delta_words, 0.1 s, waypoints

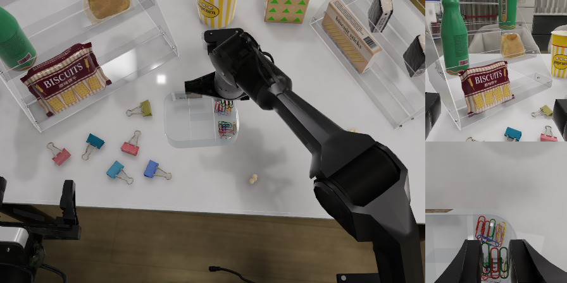R 28 778 400, -3 98 22, 100 1 8, 19. L -277 672 183, 5 3 100, 100 6 -5, 90. Camera 850, 0 93 36, 100 0 0

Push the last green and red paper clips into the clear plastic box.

R left 4 up 7 away 3 tipaway 2 tipright 1 close 2 L right 0 tipaway 0
